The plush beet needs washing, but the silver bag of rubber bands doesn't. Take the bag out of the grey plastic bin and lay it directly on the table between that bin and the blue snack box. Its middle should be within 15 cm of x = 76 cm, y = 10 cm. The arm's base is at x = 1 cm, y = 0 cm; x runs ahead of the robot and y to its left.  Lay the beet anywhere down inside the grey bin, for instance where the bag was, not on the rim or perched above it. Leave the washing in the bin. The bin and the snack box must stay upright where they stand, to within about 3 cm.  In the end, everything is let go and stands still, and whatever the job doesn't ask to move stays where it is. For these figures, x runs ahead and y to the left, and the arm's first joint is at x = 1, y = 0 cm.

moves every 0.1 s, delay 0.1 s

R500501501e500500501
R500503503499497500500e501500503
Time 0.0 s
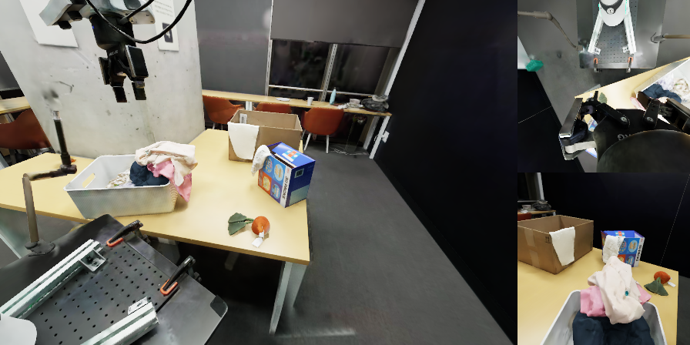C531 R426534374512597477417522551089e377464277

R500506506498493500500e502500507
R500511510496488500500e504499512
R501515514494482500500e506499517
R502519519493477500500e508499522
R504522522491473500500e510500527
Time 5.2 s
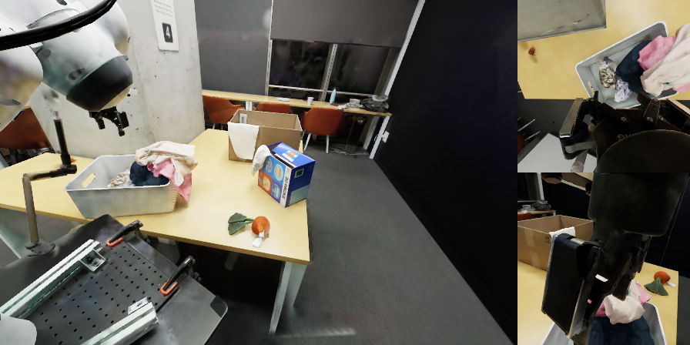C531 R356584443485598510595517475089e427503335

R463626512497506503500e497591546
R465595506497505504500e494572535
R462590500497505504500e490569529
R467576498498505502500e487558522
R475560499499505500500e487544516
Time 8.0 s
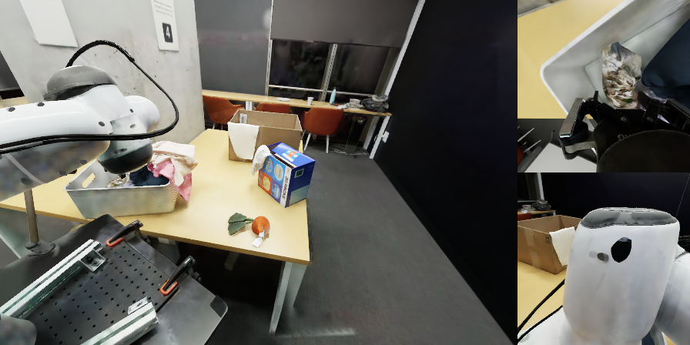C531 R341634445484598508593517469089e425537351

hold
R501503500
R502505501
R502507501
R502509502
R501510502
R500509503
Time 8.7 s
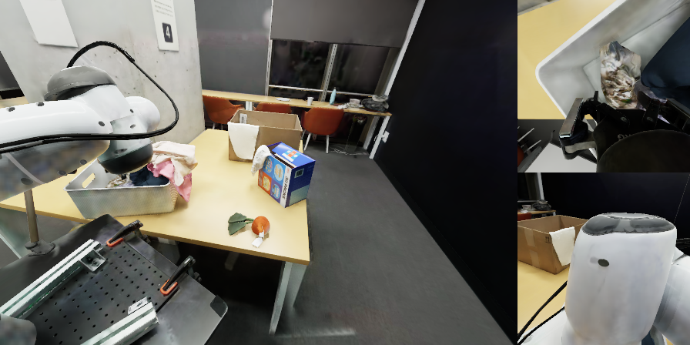C531 R342636444484599507593517468089e425538351

R498510503
R497511504
R496511504e494503503
R496512505e493504504
R496512505
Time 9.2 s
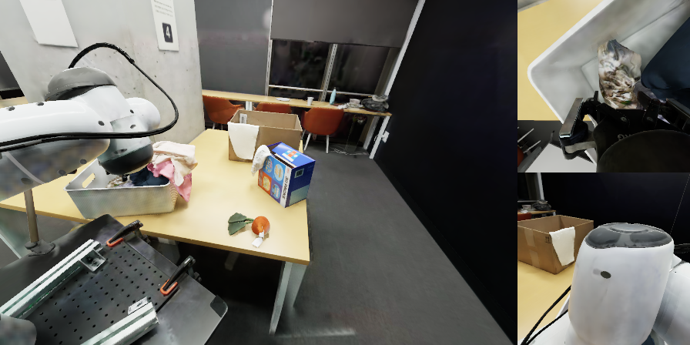C531 R342638444484598507593517468089e425538351

R497510506
R497509506
R496510506
R496510506
R496511506
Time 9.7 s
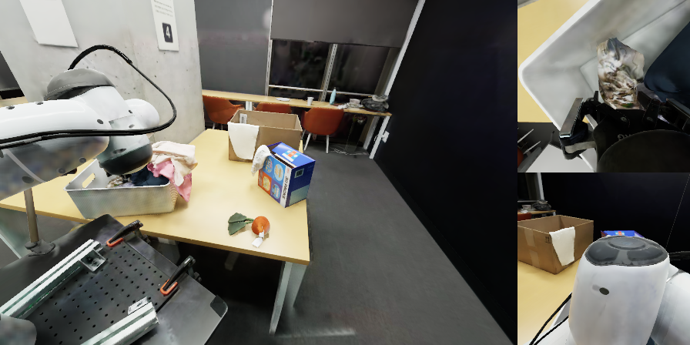C531 R342641444484598508593517468089e423539352

R495512506
R495512505e491505505
R495514505e491505505
R495515505
R496513506
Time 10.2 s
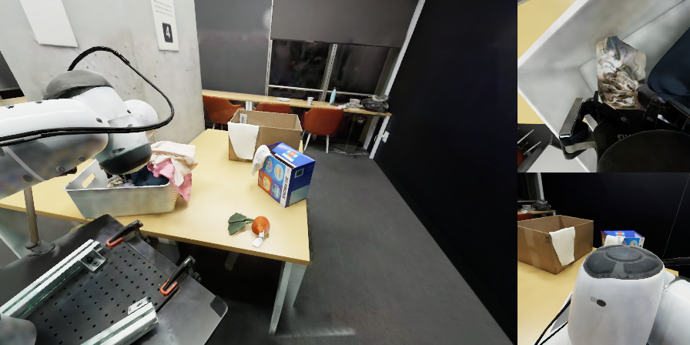C531 R341644444484598508593518468089e422539353

R496512505502498499500
R496512505503498498500
R497512504503498497500
R498513504504498495500
R499515504505498493500
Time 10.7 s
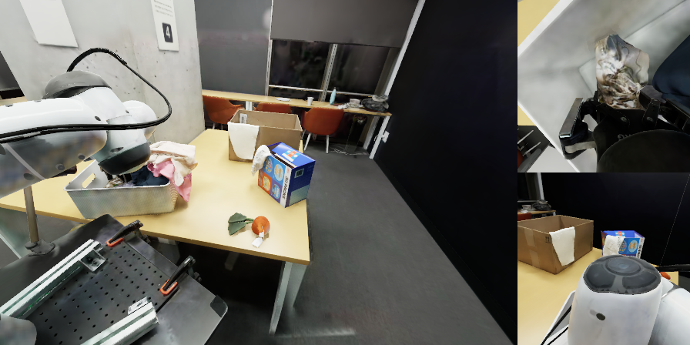C531 R341647445484598508593518468089e421540353

R499515504506499493500
R499516504507499492500
R500516503507500492500
R500515502506500492500
R500513501505500494500
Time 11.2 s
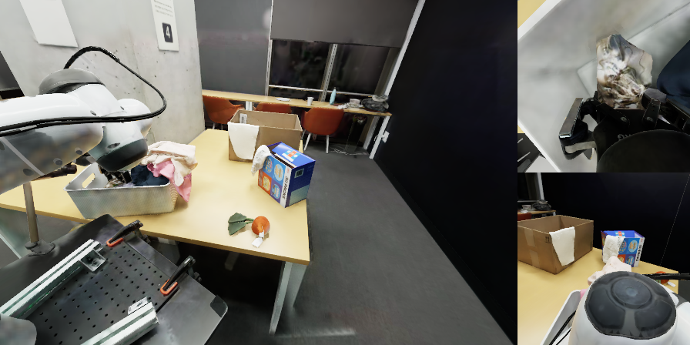C531 R340649446490599513594513470089e418539354

R500511500503499496500
R500510499503499497500
R500510499
R500510499
R500510499
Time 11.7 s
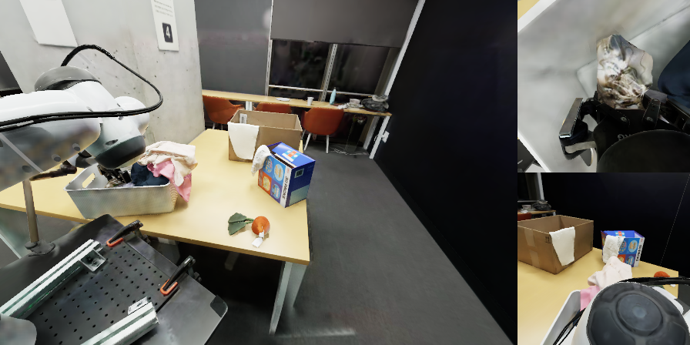C531 R341650446494599516595511470089e417538355

R500509498
R500509498
R500509498
R500510499501500498500
R500510500501500497500
R500511500501501495500
R500511501502501494500
R500511501501501495500
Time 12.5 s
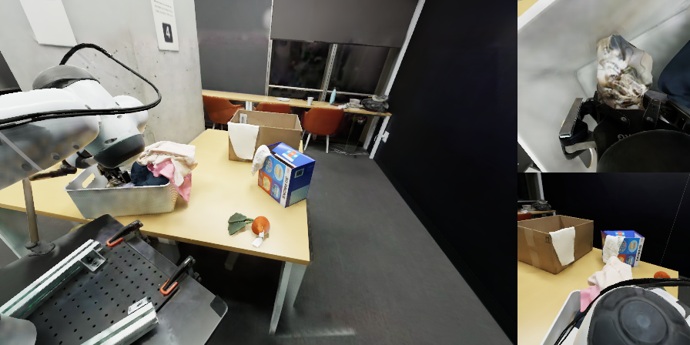C531 R341650446496598517595509470089e416537355

R500510500501501496500
R500510500
R500510499
R500510499
R500510499
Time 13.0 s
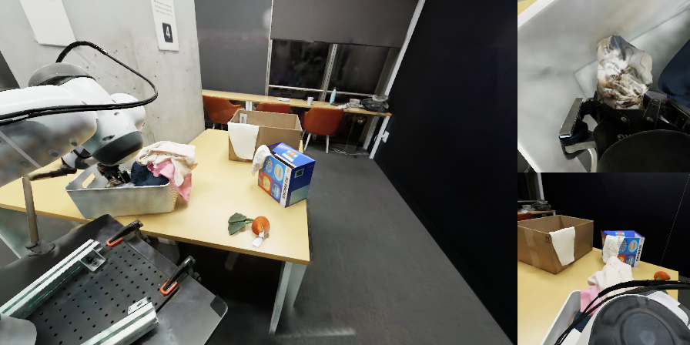C531 R341650447498598518595507470089e414536356

R500510499
R500510499
R500510499499500498460
R500510499499500498460
R500510499499500498460
R499511498499500498460
R499511498499500498460
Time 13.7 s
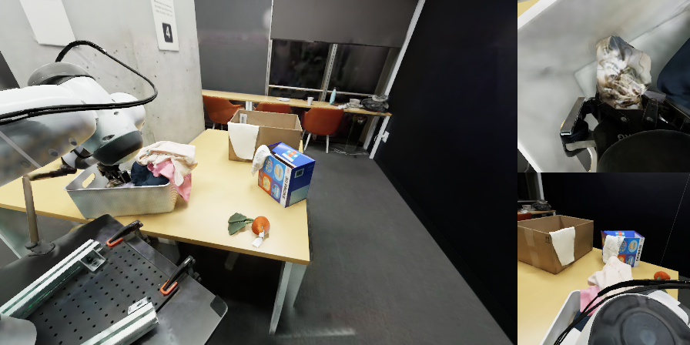C531 R341650447498598518595507470084e414536356

R499511498499500498460
R499511498
R499511498
R499511498
R499511498
R499511498
R499511498
R499510498
R499510498
R499510498
R499511498
R499511498
R499510498
R499500498498500500490
R499490497497500502490
R499478496496500504490
R499465495495500506490
R499451494494499507490
R500441493493497508490
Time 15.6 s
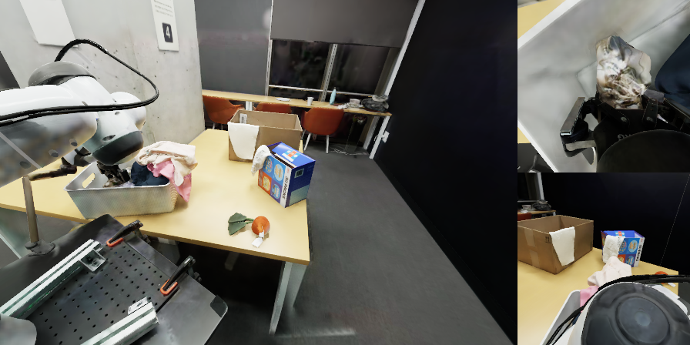C531 R340647447496599517594510468084e416535355

R502430492494497507490
R503424492494496507490
R506417492495496506490
R509413493495495505490
R510434493497496502490
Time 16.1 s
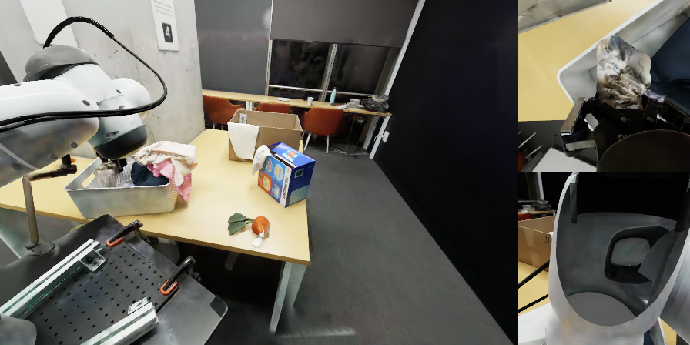C531 R340625447485598511592517466084e421529351

R509457493498496501490
R506478492498496500490
R503489491498495500490
R503491493498496500490
R504490495499496501490
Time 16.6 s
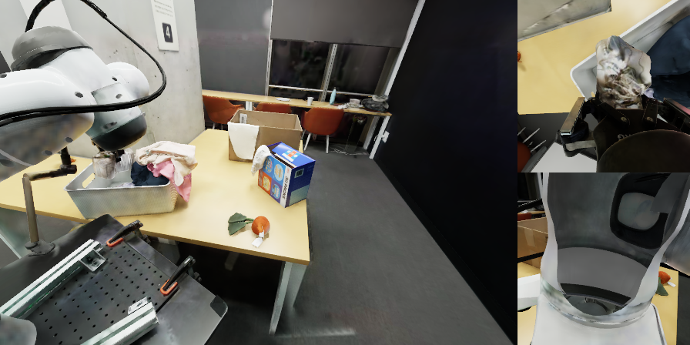C531 R341614447485598509593518467084e423523349

R504490497499497501490
R504490498
R502493498
R500497499
hold
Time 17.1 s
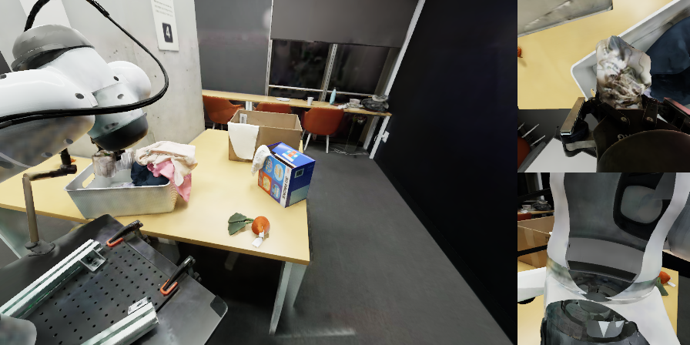C531 R342611446483598508593518469084e425523348

hold
hold
hold
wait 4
R506477503
R512453505
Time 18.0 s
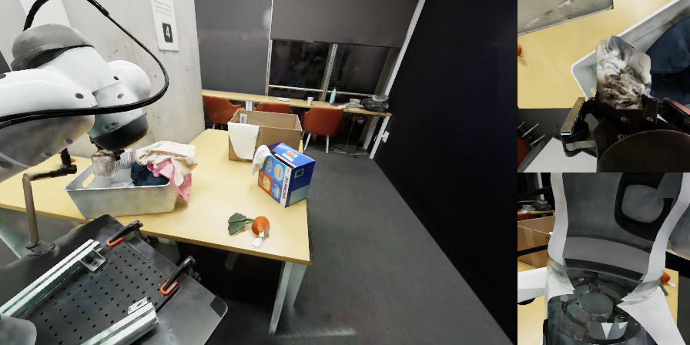C531 R342611445483598508593518470084e425522347

R518432506
R523419507
R531419507
R537424507
R549437506500503499490
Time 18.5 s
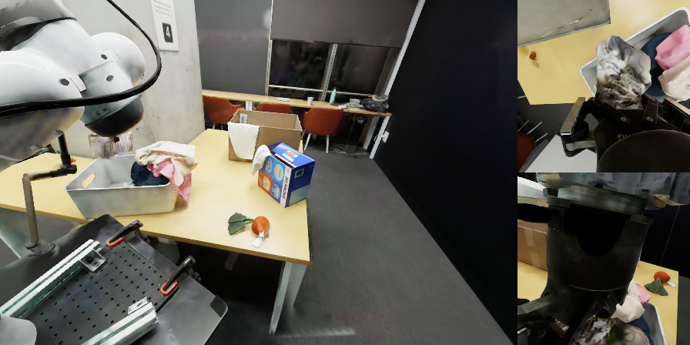C531 R347586447484598508593518469084e426513343

R560449506500506499490
R563467506500509499490
R562481505500511499490
R559490503500512499490
R544495502500510499490
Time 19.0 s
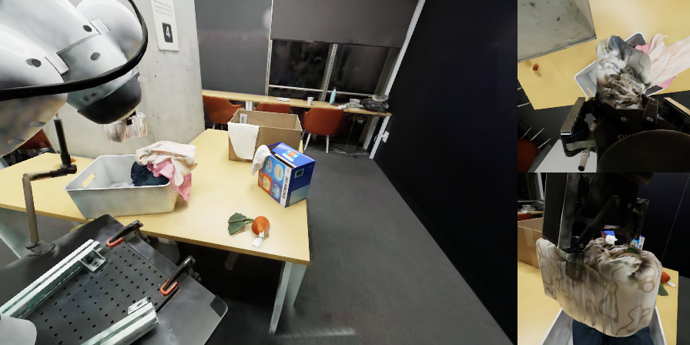C531 R367570448488599510591515461084e430506335

R542497500500510499490
R543498499500511499490
R549498499500512498490
R543498499500511499490
R546498499500511498490
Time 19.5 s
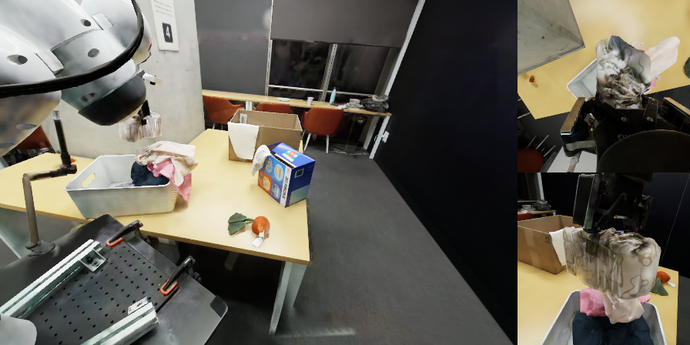C531 R382570449490599511586514452084e434505331

R548499499501512498490
R552499499501512498490
R546499499501511498490
R548500500501511497490
R549501500501512497490
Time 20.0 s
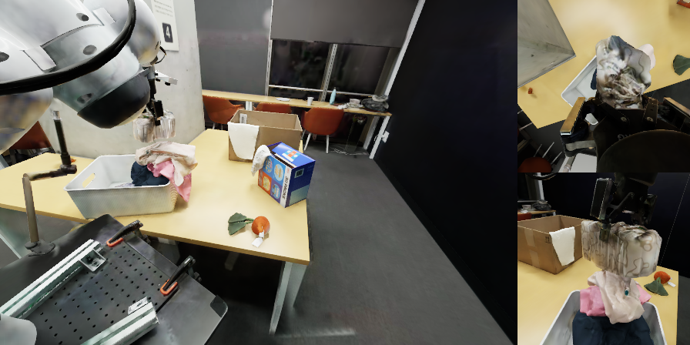C531 R397569448492599511581513443084e438504326

R554501501501513496490
R547500502501511497490
R550499503501511497490
R552498504502512496490
R557498505502513496490
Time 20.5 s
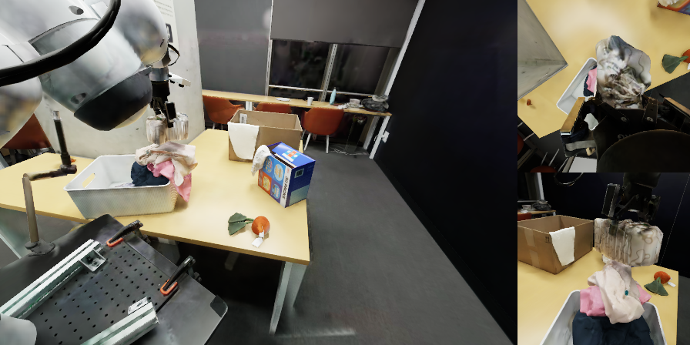C531 R411570447495599511575511435084e441503322

R549498505502511496490
R551499505502512496490
R553499505502512496490
R559500505501513495490
R551500505501511496490
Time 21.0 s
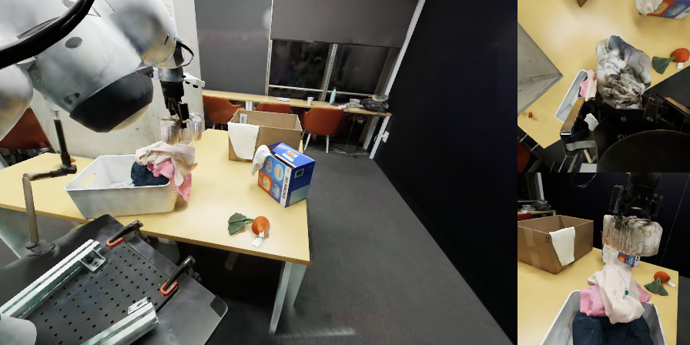C531 R426569447498599512567510427084e442503320

R553500504501512496490
R554500504501512496490
R559501503501513495490
R551502502501511496490
R552506502501513495490
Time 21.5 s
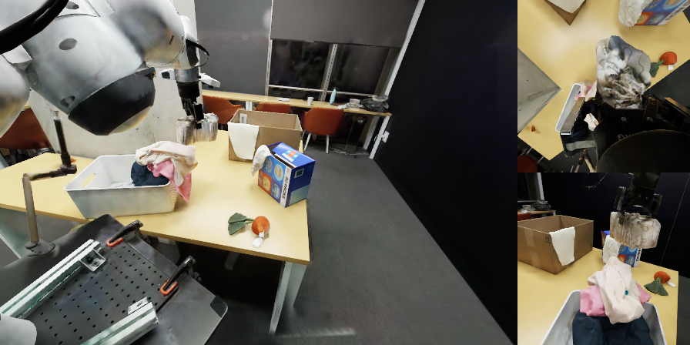C531 R441569447502599513559509420084e443503319

R553510501500514495490
R557514502500516495490
R549513502500513496490
R546520503501512496490
R543528505501511497490
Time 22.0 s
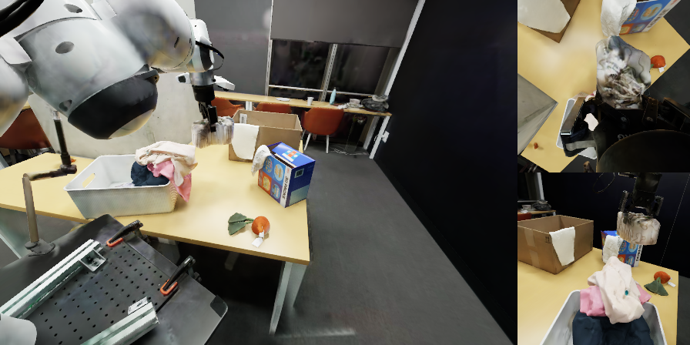C531 R457571446507599512548507413084e444504318

R543536506501510497490
R536534509502508498490
R529541511502507499490
R523548512503506500490
R522555512503505500490
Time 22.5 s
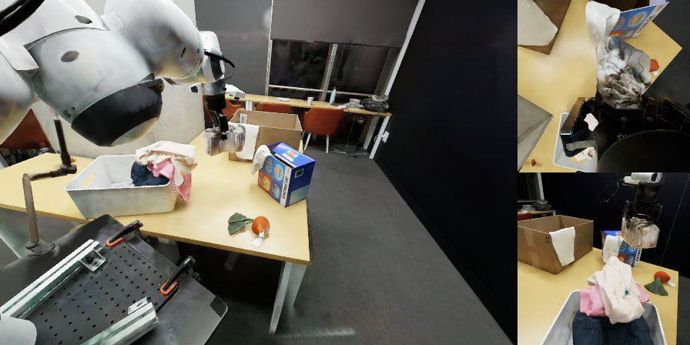C531 R468579444512599510541504409084e446507319

R518549511503504500490
R514552510502504500490
R510554510502504500490
R508558511503504500490
R506551511503503500490
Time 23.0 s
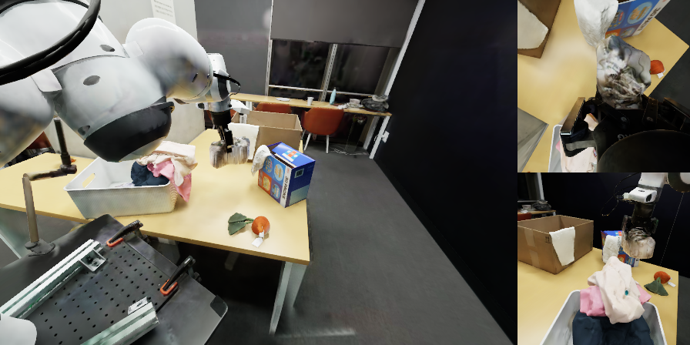C531 R473593444512599509539504408084e448513320

R505554510503503500490
R505556508502504500490
R505560508502504500490
R503553508502503500490
R503555509503503500490
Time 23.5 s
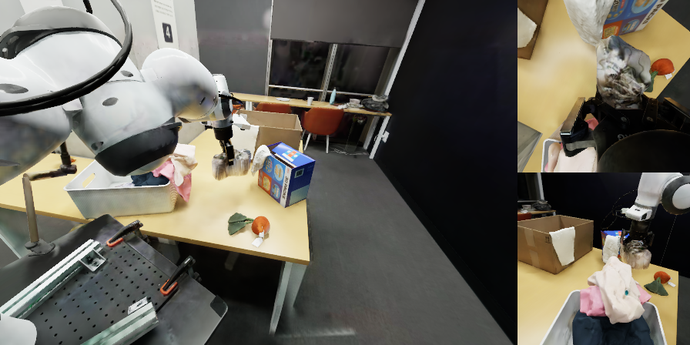C531 R475608444513599509537504407084e450520322

R503557510503503500490
R504561510503504500490
R502554509502504500490
R501556510502503500490
R501558510502503500490
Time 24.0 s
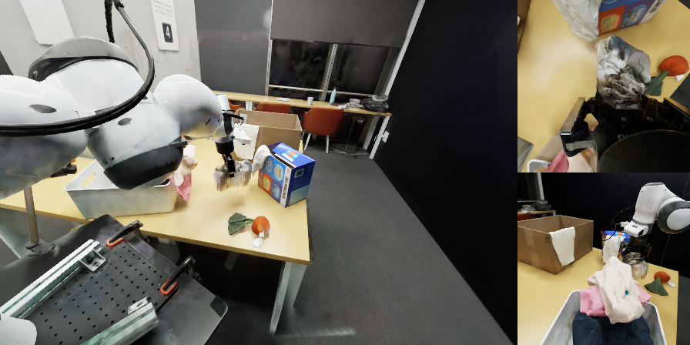C531 R476623444513599509535504407084e451527324

R501557510503503499490
R500557509503503500490
R499554508502503500490
R499548508502503500490
R499543508502503500490
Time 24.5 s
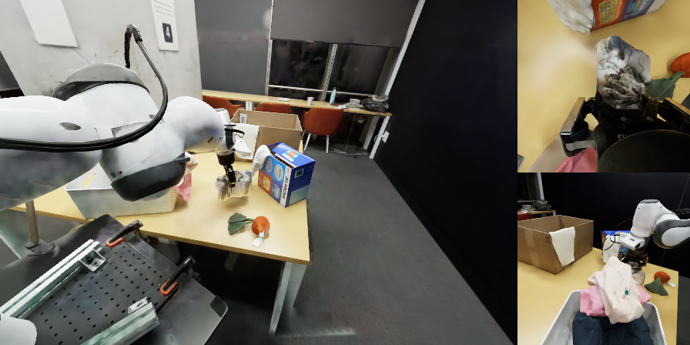C531 R477637445513599509534504406084e451534327

R498538508502503500490
R497535507502502500490
R497533507502502499490
R496532506
R496532506
